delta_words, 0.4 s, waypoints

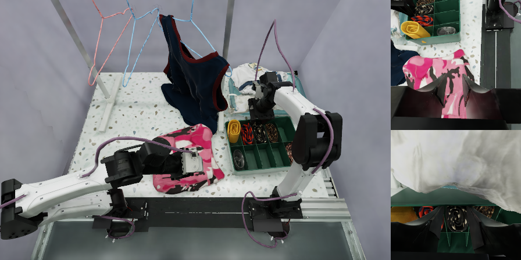R 284 771 474, -3 97 25, 99 0 10, 45. L 0 651 218, 85 50 17, 9 17 -98, 30. Camera 854, 0 87 48, 100 0 0

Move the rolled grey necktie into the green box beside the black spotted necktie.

R left 1 up 45 near 5 tipaway 0 close 2 L right 0 close 1
